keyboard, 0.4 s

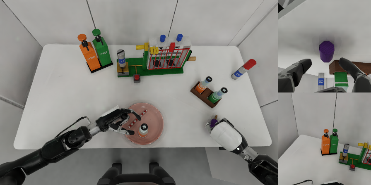R 374 675 124, 33 74 58, -87 1 49, 47, tips 4 115 185, 6 185 179, 0 118 110, -25 125 117, -49 124 113. L 2 601 118, 90 0 -43, 43 1 90, 47, tips 5 116 191, 5 181 186, 10 119 114, 34 124 118, 58 125 113. Camera 717, 3 92 40, 100 -3 0

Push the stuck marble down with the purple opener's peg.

R> z6 L> a3 w1 z7
